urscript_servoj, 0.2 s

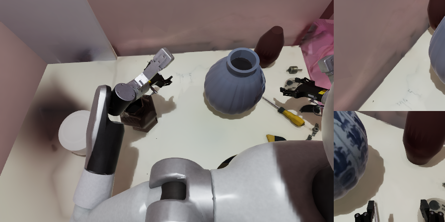R joints -16 42 -1 -123 32 43 13, 415 -192 128, 68 44 -58, 55 -84 0, 69. L joints 22 52 -26 -125 -15 36 -43, 426 306 242, 74 -37 -56, -63 -66 -40, 69. Camera 5 206 844, 39 12 -91, 3 -99 -11
servoj([-0.2746, 0.7375, -0.0223, -2.1527, 0.5541, 0.7451, 0.2232]) # right
rq_move(0) # right
servoj([0.3793, 0.9149, -0.4583, -2.1834, -0.2596, 0.6247, -0.7481]) # left
rq_move(0) # left

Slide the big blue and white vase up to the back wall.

servoj([-0.2729, 0.7928, -0.0515, -2.1384, 0.5431, 0.7213, 0.2860]) # right
servoj([0.4361, 1.0426, -0.5659, -2.1200, -0.2187, 0.5391, -0.8963]) # left
